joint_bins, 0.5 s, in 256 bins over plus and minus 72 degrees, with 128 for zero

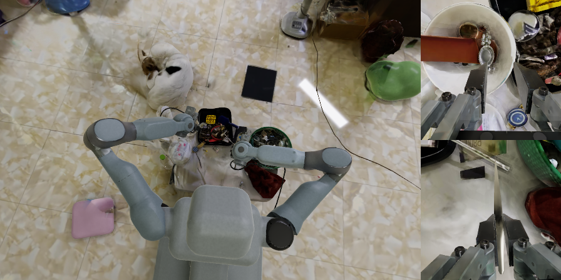R joints -149 -50 100 122 163 7 75, 357 -108 83, 15 -4 -99, -21 -98 1, 8. L joints -56 -54 112 -106 -149 20 -35, 509 157 101, 32 -7 -94, -20 -98 0, 27. Camera 35 29 1311, 32 2 -95, 9 -100 1

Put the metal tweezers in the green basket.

137 146 126 128 121 74 118 0 132 124 117 117 120 121 115 64
